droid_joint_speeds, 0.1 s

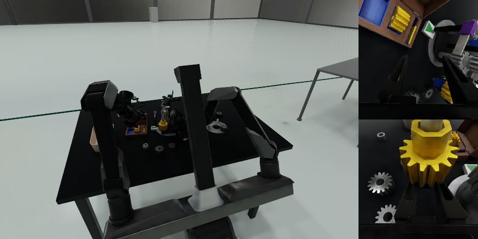R joints 47 114 -54 -51 21 -31, 323 80 77, 26 92 -30, 96 -26 2, 22. L joints -18 83 -56 0 -9 -38, 388 198 116, 51 -40 -76, 21 -80 56, 51. Camera -512 246 680, 81 -25 -53, -29 -96 0

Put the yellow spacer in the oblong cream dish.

[0.00, 0.00, 0.00, 0.00, 0.00, 0.00, 1.00, 0.03, -0.16, 0.38, -0.44, -0.18, 0.54, 0.47]
